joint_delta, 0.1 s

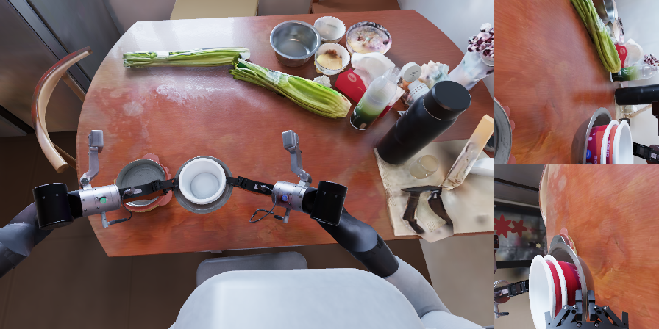R joints -2 23 -28 -120 105 34 -40, 352 44 120, 42 77 -48, -1 -53 -85, 7. L joints -31 83 62 -106 -126 38 -14, 352 187 121, 27 -82 -50, -1 -53 85, 7. Camera 117 26 822, 37 -3 -93, -9 -100 0

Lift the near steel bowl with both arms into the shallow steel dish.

R514480483515487494495493 L499502499521513515479493
